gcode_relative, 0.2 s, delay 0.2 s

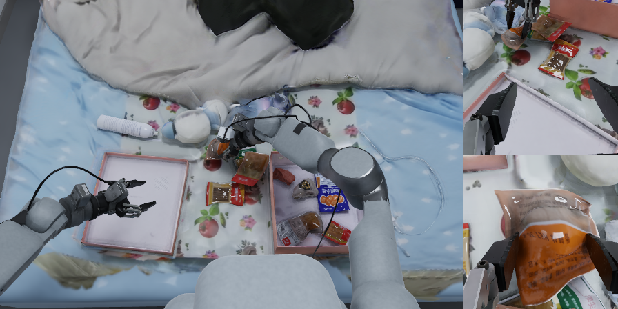R 614 65 64, 16 47 -87, 97 -25 4, 62. L 400 269 242, 39 -67 -63, -87 -50 0, 65. Camera 27 32 1365, 40 0 -92, -1 -100 -1

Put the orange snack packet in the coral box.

T1 G91 G1 X-5.1 Y-5.2 Z51.7 A0.6 B-0.2 C0.6 S57.4
T2 G91 G1 X0.0 Y0.0 Z0.0 A0.0 B0.0 C0.0 S65.7
